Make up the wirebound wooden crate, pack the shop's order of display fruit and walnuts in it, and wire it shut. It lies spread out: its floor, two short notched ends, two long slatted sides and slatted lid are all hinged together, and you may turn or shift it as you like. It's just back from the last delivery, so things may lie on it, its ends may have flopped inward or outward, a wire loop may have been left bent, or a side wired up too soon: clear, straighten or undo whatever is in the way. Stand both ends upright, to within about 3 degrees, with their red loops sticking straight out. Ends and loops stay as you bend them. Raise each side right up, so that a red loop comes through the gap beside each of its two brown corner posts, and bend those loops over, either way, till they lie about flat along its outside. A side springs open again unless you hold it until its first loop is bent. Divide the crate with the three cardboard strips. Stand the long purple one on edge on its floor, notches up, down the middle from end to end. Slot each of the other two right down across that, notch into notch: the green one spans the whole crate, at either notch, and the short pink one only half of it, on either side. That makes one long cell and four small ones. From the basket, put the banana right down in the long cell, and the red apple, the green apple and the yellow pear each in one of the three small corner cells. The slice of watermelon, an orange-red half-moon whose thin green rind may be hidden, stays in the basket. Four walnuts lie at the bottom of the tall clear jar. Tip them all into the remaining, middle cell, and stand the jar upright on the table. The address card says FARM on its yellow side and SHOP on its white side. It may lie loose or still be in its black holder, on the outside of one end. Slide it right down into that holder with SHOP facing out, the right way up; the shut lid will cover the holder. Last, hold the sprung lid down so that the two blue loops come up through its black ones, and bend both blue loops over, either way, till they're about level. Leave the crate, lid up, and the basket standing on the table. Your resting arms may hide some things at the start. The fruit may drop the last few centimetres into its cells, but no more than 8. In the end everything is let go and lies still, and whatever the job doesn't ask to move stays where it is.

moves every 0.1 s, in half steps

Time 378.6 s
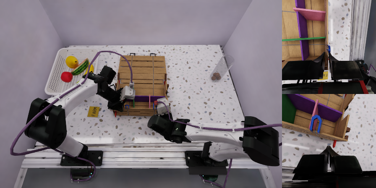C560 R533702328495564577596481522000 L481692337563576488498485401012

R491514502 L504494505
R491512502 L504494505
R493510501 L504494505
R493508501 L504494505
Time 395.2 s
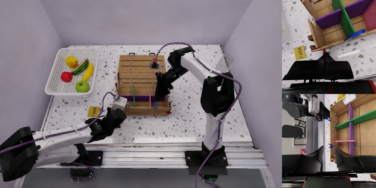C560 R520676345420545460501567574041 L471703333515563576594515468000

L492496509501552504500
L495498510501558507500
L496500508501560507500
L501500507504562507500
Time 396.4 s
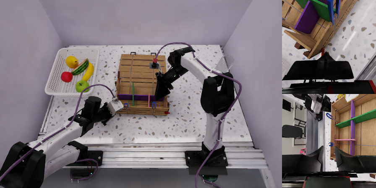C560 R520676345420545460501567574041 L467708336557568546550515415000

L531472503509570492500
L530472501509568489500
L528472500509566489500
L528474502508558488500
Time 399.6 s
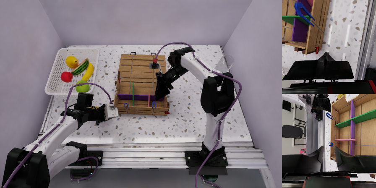C560 R520676345420545460501567574041 L465702330571566525516520403000

L510480494497504490500
L510480494497504490500
L510480494497504490500
L510480494497504490500
L510480494497504490500
L510480494497504490500
L510480494497504490500
L512480495498504491500
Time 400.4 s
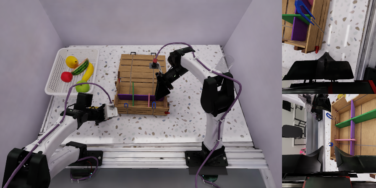C560 R520676345420545460501567574041 L465702330571566525517518403000

L515480496499506490500
L513486497499504493500
L510492497499504496500
L507492496
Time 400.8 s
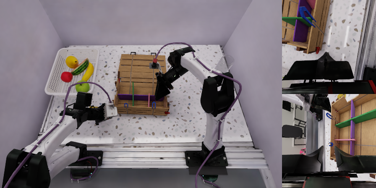C560 R520676345420545460501567574041 L466700330572565524516518403000

L509492498
L509492498
L509494498
L509494498
R499502498500502500500 L509494498
R497504497 L509494498
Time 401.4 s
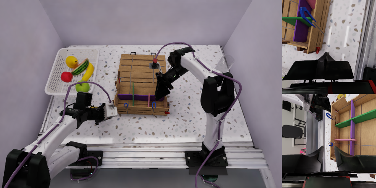C560 R520676346420545460501567574041 L466700330572565524516518403000

R494508492501506502500 L509494498
R493512485500508500500 L509494498
R491516476500510500500 L506496498
R488506476507508502500 L503498497
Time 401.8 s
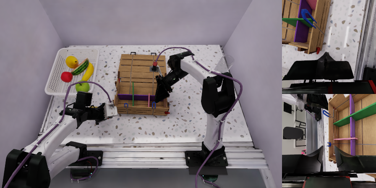C560 R520681344420545461504569572041 L466700330573565524516518403000

R486494483511506504500 L503498497
R486492486510504505500
R486496486508502504500
R488500479
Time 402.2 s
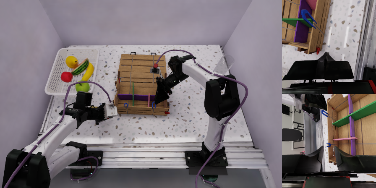C560 R520683343418546465506568574041 L466700330573564524516518403000

R489498478
R490496479505500503500
R490494479505500503500
R492492481505498503500
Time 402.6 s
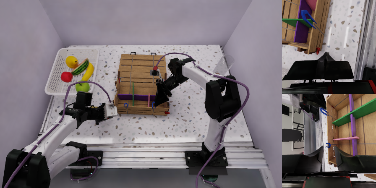C560 R520685341418546465507568573041 L466700330573564524516518403000

R490488482505498503500
R491486486505498503500
R493486485
R493484485
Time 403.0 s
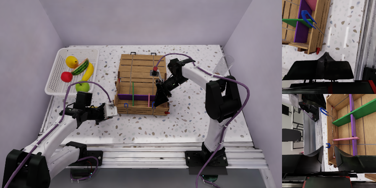C560 R519685341418546466507567574041 L466699330573564524516518403000

R493484485
R493484485
R493484485
R494484484
R494484484
R494484487
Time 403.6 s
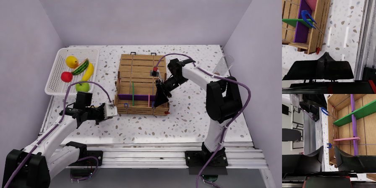C560 R519684341418546466506566575041 L466699330573564523516518403000

R495488491
R495490491
R495490491
R495490491
R495492491
R495492491
R495492491
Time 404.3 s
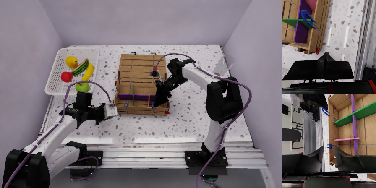C560 R519684340418546466506566575041 L466699330573564523516518403000

R496492493
R498494494
R498494494
R498492494
R498494494
R498494494
R498494494
R498494494
R498494494
R496494495
R495494497
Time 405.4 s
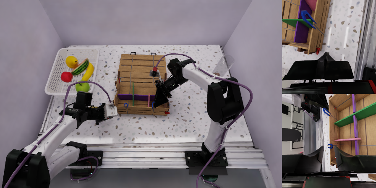C560 R519683340418546466506566575041 L466699330573564523516518403000

R492498496
R490500498
R490500498498500501460
R490500498498498501460
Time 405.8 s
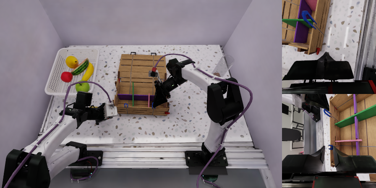C560 R517683339418545465505566575017 L466699330573564523516518403000

R493500498498500501470
R496504498
R496504498
R496502498502498499500
R497502497509498498497
R497502497516498497497
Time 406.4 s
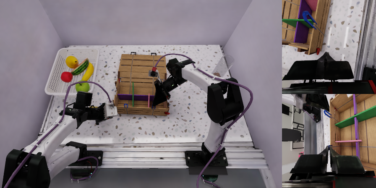C560 R517683339418545466505566575004 L466699330573564523516518403000

R496502495527498495497
R496502495536500496497
R496502498543500495497
R496502498546500495497
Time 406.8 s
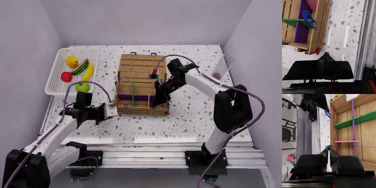C560 R517682338418551475505550586004 L466699330573564523516518403000

R496504498545500494497
R494504500545500494497
R496504501545500494497
R496504501545502494497
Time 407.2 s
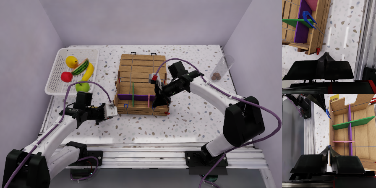C560 R517682337419557487506529595004 L466699330573564523516518403000

R497506500545502494497
R497506500546502493497
R497506503543502495497
R498508504540502495497
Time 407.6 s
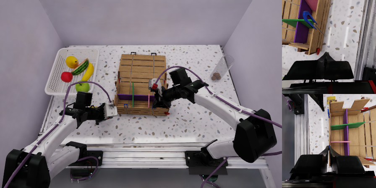C560 R517681336419559501506507600004 L466699330573564523516518403000

R497508505533502496497
R498508507527502495497
R499508508517502496497
R498508510512502495497
